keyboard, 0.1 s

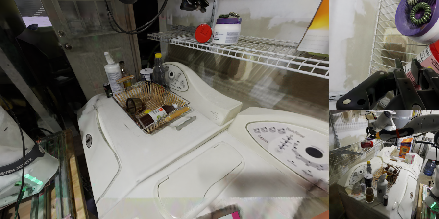R 155 4 668, 75 62 21, -46 72 -51, 20. Camera 437, -3 60 80, 100 4 0

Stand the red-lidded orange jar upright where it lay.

> a2 f1 s1 i2 e2 j2 z40
